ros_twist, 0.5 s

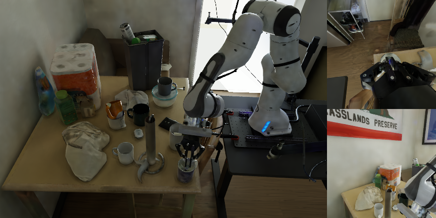R 422 327 104, 8 61 -79, 99 -12 0, 16. Camera 529 982 1000, 1 -75 -66, -100 -3 2

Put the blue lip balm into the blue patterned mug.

twist: {linear: {x: -0.001, y: 0.000, z: 0.000}, angular: {x: 0.00, y: 0.00, z: 0.00}}
gripper: {position: 0.027}
